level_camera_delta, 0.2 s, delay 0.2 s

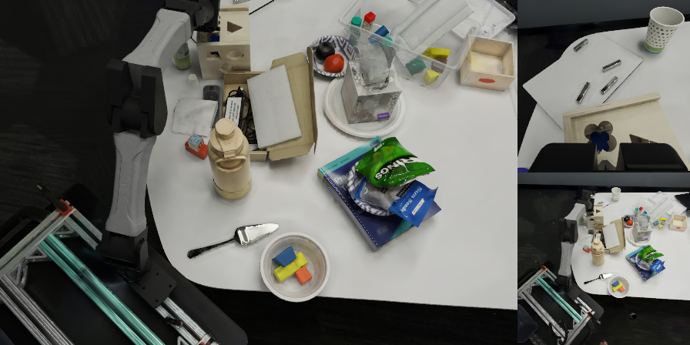R -131 828 828, 15 63 76, 98 0 -20, 0. Camera 978, 0 90 43, 100 1 0

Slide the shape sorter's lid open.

R501511503500501500500
